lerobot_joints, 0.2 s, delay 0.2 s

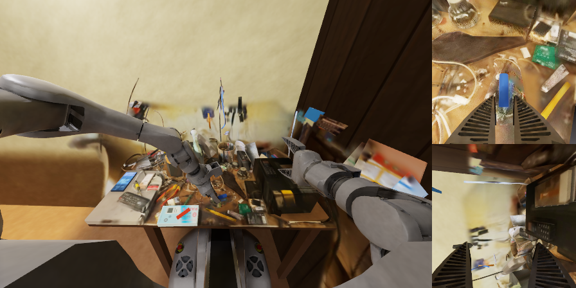R joints -125 9 8 -168 98 -11 -55, 193 -241 296, 95 3 -30, -30 0 -95, 119. L joints -14 42 124 -112 -87 37 3, 206 19 20, 16 -37 -91, -92 -38 0, 33. Base. Camera -237 23 592, 86 0 -50, 0 -100 0
{"right_j1.pos": -125.1, "right_j2.pos": 8.7, "right_j3.pos": 8.5, "right_j4.pos": -167.7, "right_j5.pos": 97.6, "right_j6.pos": -11.2, "right_j7.pos": -54.6, "right_grip.pos": 99, "left_j1.pos": -14.1, "left_j2.pos": 41.7, "left_j3.pos": 124.4, "left_j4.pos": -112.3, "left_j5.pos": -87.4, "left_j6.pos": 37.0, "left_j7.pos": 2.8, "left_grip.pos": 27, "forward.pos": 0.0, "left.pos": 0.0, "turn_left.pos": 0.0}

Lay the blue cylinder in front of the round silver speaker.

{"right_j1.pos": -125.1, "right_j2.pos": 8.7, "right_j3.pos": 8.5, "right_j4.pos": -167.7, "right_j5.pos": 97.6, "right_j6.pos": -11.2, "right_j7.pos": -54.6, "right_grip.pos": 99, "left_j1.pos": -14.0, "left_j2.pos": 41.7, "left_j3.pos": 124.4, "left_j4.pos": -112.1, "left_j5.pos": -87.3, "left_j6.pos": 36.8, "left_j7.pos": 2.8, "left_grip.pos": 29, "forward.pos": -0.1, "left.pos": 0.0, "turn_left.pos": 0.0}
